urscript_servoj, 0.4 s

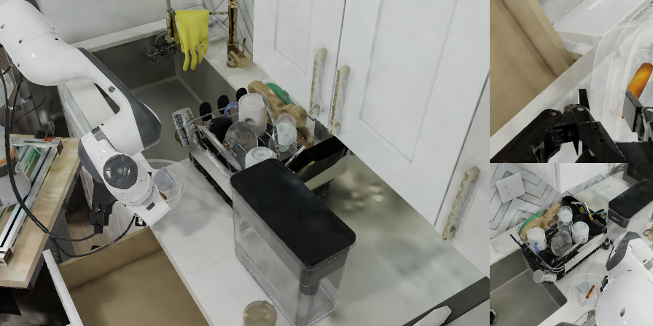R joints -10 16 -24 -112 33 104 -51, 491 -188 34, -3 52 -85, -2 85 52, 32. Camera 807 -1160 1106, -5 73 -68, 100 8 1
servoj([-0.1724, 0.2840, -0.4231, -1.9557, 0.5696, 1.8126, -0.8938])
rq_move(158)

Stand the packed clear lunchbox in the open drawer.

servoj([-0.1598, 0.2700, -0.4169, -2.0033, 0.5803, 1.8666, -0.9008])
rq_move(159)
